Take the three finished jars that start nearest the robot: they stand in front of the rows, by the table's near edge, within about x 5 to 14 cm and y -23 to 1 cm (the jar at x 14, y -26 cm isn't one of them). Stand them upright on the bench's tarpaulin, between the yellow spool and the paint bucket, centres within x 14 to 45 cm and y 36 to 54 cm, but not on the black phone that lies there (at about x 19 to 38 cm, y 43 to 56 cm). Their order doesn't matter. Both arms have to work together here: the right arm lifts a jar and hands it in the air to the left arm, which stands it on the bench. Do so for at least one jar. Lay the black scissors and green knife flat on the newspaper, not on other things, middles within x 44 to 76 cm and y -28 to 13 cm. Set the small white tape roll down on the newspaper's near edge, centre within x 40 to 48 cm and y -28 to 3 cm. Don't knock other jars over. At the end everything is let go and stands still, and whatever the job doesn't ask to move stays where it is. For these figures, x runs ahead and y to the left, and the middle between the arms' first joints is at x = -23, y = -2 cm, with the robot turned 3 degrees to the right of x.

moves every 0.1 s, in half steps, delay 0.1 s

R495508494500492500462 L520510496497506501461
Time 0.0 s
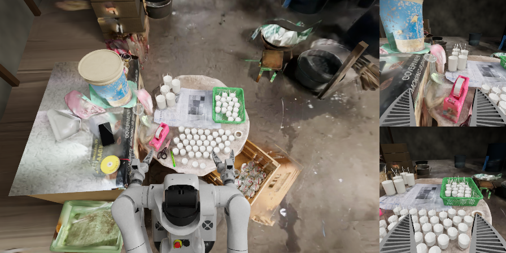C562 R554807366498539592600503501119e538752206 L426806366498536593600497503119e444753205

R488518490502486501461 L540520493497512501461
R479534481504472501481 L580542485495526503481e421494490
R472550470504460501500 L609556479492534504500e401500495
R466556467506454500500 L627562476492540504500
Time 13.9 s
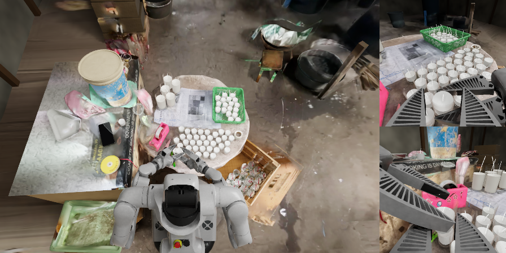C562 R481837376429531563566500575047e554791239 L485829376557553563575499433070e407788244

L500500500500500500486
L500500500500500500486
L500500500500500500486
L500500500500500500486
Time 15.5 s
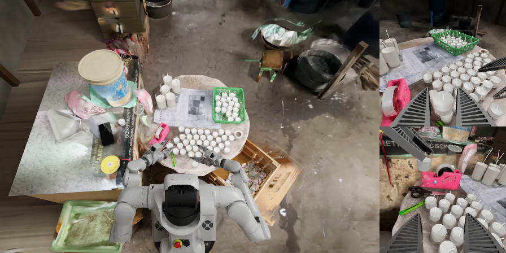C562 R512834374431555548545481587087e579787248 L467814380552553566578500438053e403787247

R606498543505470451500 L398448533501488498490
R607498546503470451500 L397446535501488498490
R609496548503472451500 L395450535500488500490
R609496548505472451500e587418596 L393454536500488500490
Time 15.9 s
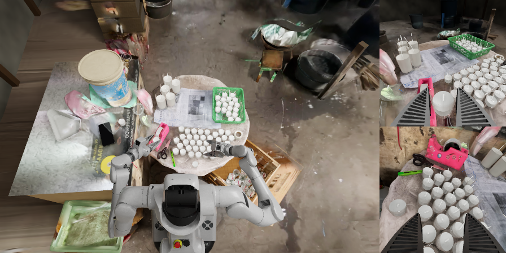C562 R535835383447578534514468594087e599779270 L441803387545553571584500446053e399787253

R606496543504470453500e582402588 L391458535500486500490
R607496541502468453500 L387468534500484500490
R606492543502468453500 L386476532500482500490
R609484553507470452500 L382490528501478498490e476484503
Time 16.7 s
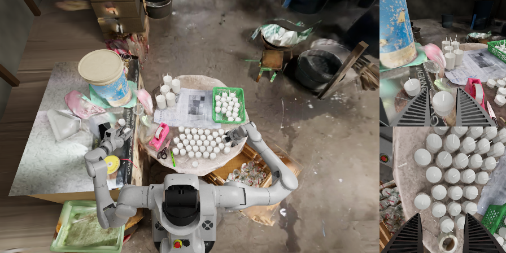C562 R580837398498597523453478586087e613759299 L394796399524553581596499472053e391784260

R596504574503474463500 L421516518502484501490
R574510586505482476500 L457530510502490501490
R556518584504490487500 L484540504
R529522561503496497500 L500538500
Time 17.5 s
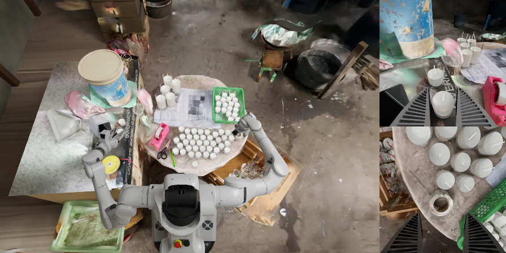C562 R600844417514595526439487578087e607762313 L384805401517553583598500480053e394786258

R495502496
R495502496
R497502497
hold
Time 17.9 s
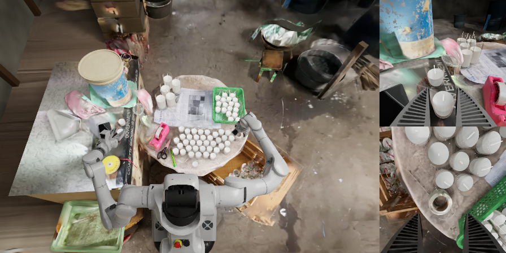C562 R599844417513596526439487578087e607762313 L384805401517553583598500480053e394786258

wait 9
L500500500500500500528
L500500500500500500528
L498486487498500499517
L494470473
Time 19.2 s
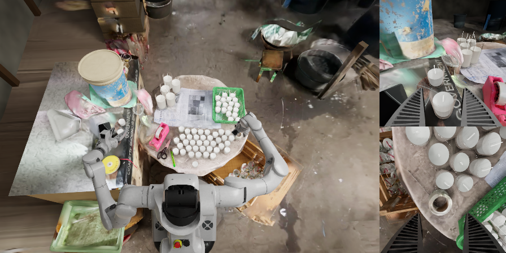C562 R599844417513596526439487578087e607762313 L383805401517553583598500480078e394785258

L512446449497510501500
L531436432497518501500
L574472450494534505500
L613510472489548507500e442434484
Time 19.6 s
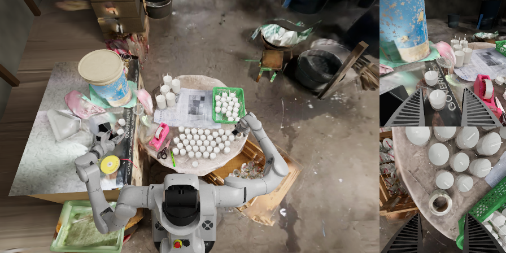C562 R599844417513596526439487578087e607762313 L388795391525554580596500470079e389780253

L623522482489554509500e430424502
L615526481489552509500
L620526478489548507500
L620524478492544506500e453444538
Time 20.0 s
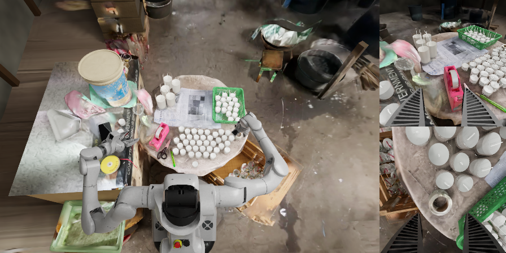C562 R599844417513596526439487578087e607762313 L416801386551562560576501435079e377768255

L617524473496534505500e468458523
L611534467496524505500
L617534459500512500500
L612536457503500499500
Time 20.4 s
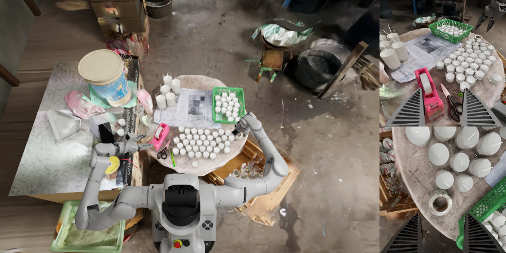C562 R599844417513596526439487578087e607762313 L440807381559564549563502422079e375765257

L608542448504490495500
L605544445504482493500
L606548441502480492500
L604546440502480492500
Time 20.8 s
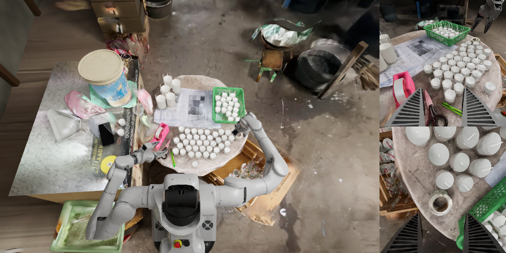C562 R599844417513596526439487578087e607762313 L463817371555561557571502429079e385772246

L603542444504480493500
L601542443504480493500
L599544443506480494500
L599548445506480494500
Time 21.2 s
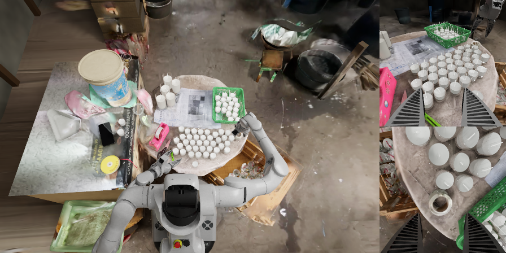C562 R599844417513596526439487578087e607762313 L482825362549556567580502439079e395774235

L599552445504480493500
L597552450504480495500
L580558477503484497500
L566562504503488497500
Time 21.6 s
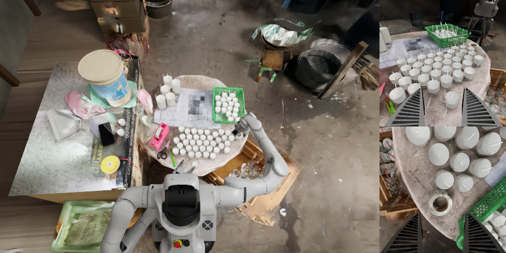C562 R599844417513596526439487578087e607762313 L503836351542552575587500451079e407777229

L537548522503492497500
L519532527
L505516518
L500504508
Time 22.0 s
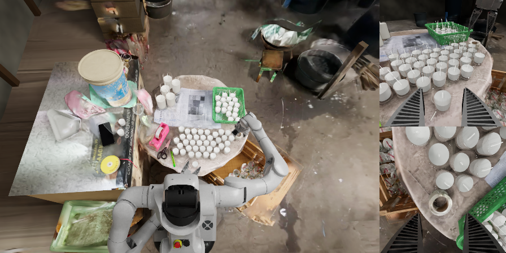C562 R599844417513596526439487578087e607762313 L511845353539550577589499455079e415783231

L499500504
L497500503
L497500503
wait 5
R500518500 L503512505499500502493
R502536501 L505524510499500502493
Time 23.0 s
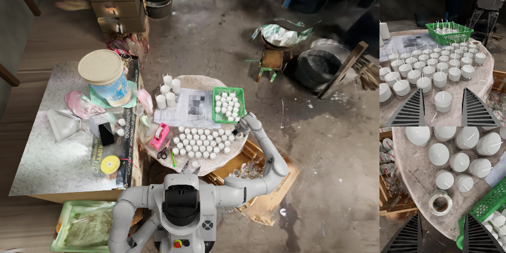C562 R599844417513596526439487578087e606762313 L510845354539550577589499455077e415783232

R506558502 L510540514
R506570506 L513546519
R505562506e488512511 L509540519
R504550508e490506514 L507532517
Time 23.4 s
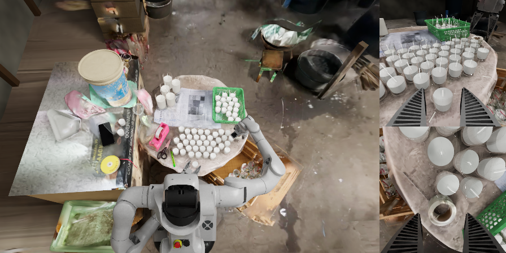C562 R599857417513596525438488578087e604765313 L512853357539551577589500455072e418786236

R510518522 L507520513
R509510519 L506512508
R505502512 L503506503
R502496507
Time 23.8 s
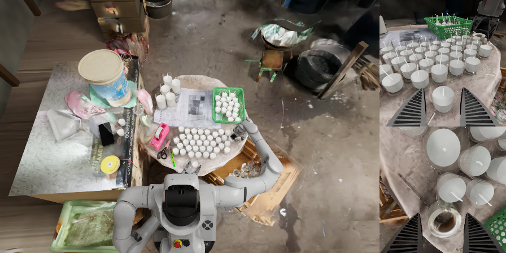C562 R600863418513596525439487578087e603767315 L513857359538551577589500455072e419788238

R502494507
R504494508
R504494508
R504494508
R503496505
R501498503
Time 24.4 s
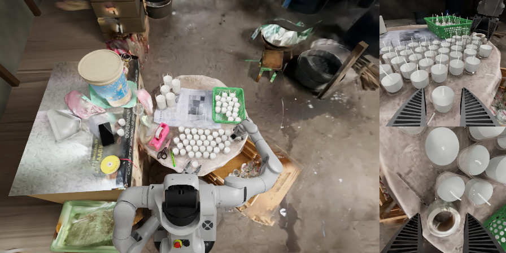C562 R600862419513596526439487578087e603767315 L513857359539550577589500455072e419789238

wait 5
R502500501501500498493 L500500500500500500493
R499500502501500498493 L500500500500500500493
R500502500498500499486 L500500500500500500486
R501502498498500499486 L500500500500500500486
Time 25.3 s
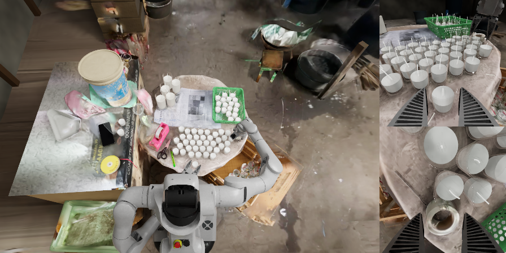C562 R600862419514596526439488578074e602767315 L513857359539550577589500455058e419789238

R499500497500500500486 L500500500500500500486
R499500497500500500486 L500500500500500500486
R503502497500500500486 L500500500500500500493
R503502499500500500493 L500500500500500500486
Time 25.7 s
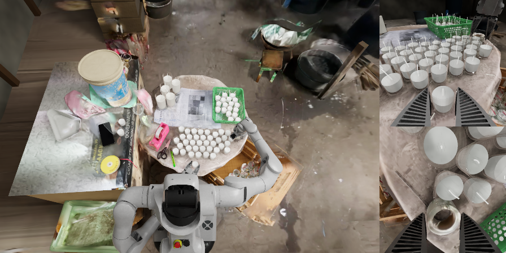C562 R600862419514595526438488578069e602767315 L513857359539550577589500455051e419789238

R500502500500500500493 L500500500500500500493
R498502499500500500493 L500500500500500500493
L500500500500500500493
hold
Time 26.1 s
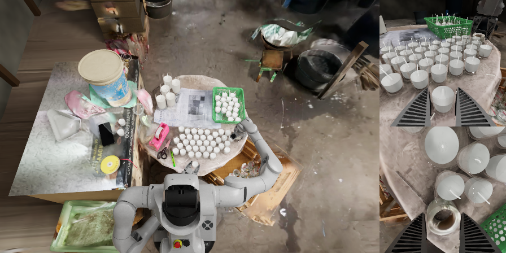C562 R600862419514596526438488578069e603767315 L513857359539550577589500455051e419788238

hold
R501486503 L501478498
R501472503 L499456497
R505440504 L496422492
R506414508 L493398487
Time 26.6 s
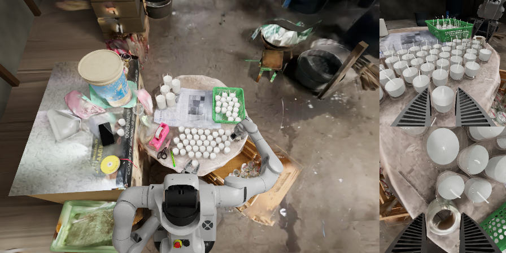C562 R600857418514596525439488578069e604765315 L512848359539550578590500456051e418787236

R494402513502496501490 L462396494
R477402512502494501490 L432408502
R440430511502488501490e510470516 L403430510500498500490
R412460508500482500490e500482521 L392446511500496500490
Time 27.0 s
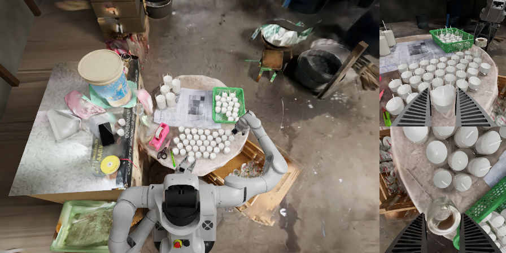C562 R597843419513596526436488576069e606760316 L502830360538550578590500456051e414782231

R402470514502480501490 L390452510
R393480513502480501490 L392452511
R393490507500480500490 L390452510498498499490e486446458
R391490508502480501490e482498532 L392454511e503454457
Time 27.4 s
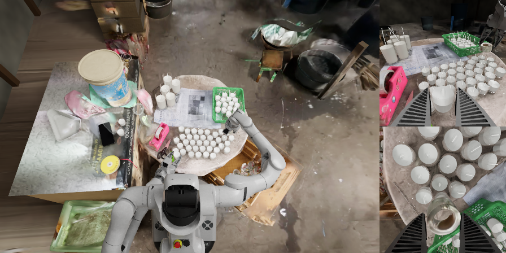C562 R574840420509596527425489565069e603760322 L475818365537549579591501457051e405770224

R394486511502480501490e482488536 L390456512498494499490
R394476519504480501490 L388454516498494499490
R394478532504480501490 L390452516
R396486537502480501490 L389450520500496500490
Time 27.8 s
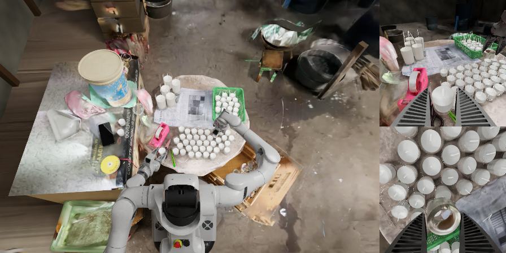C562 R553839421505596528416489554069e597760329 L451809368535550579592500460051e406765219

R408488560502480501490 L388452524501494498490
R417492573502480501490 L387456526501494498490
R427494586502480501490e429466574 L383466527500492500490
R436494593502480501490e421456574 L382474528500490500490
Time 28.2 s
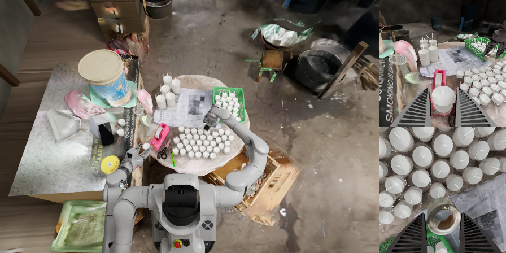C562 R537842432501596527410489542069e583759341 L426800373531550581593500464051e406769222

R447494597504486501490 L380486530501488498490
R452522579503486499490 L378494529501486498490e466506529
R470550543501490498490 L383502527500486500490e467500525
R482558517 L388506524499486502490
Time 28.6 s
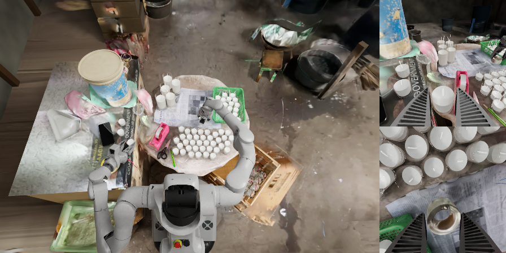C562 R529845447499596529407488535069e569755351 L404799377525550583596499472051e401772228

R493560502 L406510521500490500490
R497560495 L417514518502490501490
R500550494 L452530512501494503490
R500540494 L484544505
